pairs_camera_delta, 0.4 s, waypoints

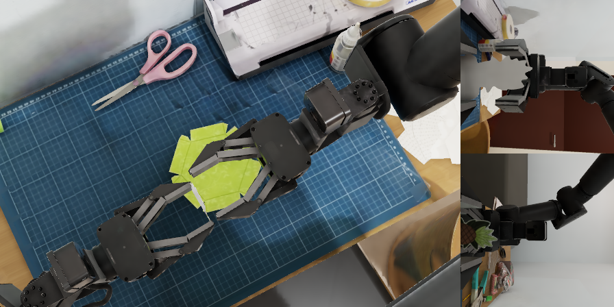R -24 46 641, -86 50 -11, -52 -84 19, 55. L -45 71 681, 86 -50 12, 51 84 -19, 50. Camera 836, 0 -22 -98

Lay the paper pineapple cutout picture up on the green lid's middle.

R: position x=-16 y=+5 z=+0 rotation rx=+0.0 ry=+0.2 rz=+0.3 grip=+1 | L: position x=+0 y=+0 z=+0 grip=-10
